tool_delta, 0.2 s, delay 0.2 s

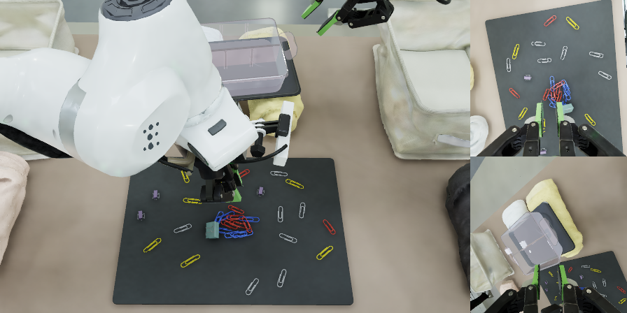R 129 464 570, -43 88 22, 76 48 -43, 28. L 5 608 362, 28 96 0, -12 3 -99, 20. Camera 701, 1 82 57, 100 -1 0

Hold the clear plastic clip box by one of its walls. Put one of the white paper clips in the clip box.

R523462539497477557501 L563524552486507531501
